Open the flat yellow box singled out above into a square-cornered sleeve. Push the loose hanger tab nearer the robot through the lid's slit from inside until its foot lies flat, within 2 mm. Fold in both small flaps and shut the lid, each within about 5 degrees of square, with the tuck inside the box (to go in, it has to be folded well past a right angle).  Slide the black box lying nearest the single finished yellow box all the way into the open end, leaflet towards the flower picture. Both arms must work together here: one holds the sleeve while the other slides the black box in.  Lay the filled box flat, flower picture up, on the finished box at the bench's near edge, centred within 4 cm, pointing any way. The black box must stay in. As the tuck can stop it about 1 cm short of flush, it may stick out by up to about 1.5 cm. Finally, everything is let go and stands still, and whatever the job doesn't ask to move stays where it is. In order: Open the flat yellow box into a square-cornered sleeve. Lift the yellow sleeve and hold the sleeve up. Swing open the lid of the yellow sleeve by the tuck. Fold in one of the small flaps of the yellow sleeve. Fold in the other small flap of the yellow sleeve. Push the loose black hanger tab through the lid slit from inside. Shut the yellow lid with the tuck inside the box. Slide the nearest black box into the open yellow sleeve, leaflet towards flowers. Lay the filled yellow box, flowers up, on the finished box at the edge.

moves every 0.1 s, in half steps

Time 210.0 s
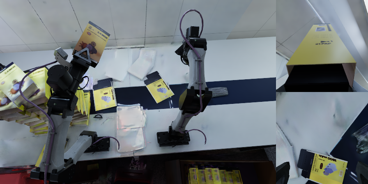C563 R573670393521588543564520426081 L444620362517502598558419491044

L497502493
hold
hold
hold
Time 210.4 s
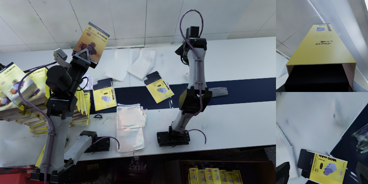C563 R573670393521588543564520426081 L444620361518503598558419492044

hold
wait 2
L485490495500494498490
L472480486501490494490
L452466476502484488490
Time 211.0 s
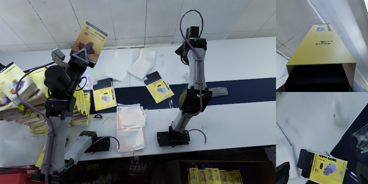C563 R573670393521588543564520426081 L442619361515503599557418493044

L442458465503482484490
L435456458504480482490
L438460456504480482490
L439468459502480482490
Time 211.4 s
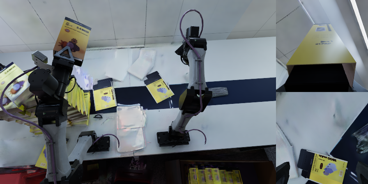C563 R573670393521588543564520426081 L429609354500496600551414497044

L461486473499488485490
L458490475497486485490
L453490472499484487490
L438480463501478486490
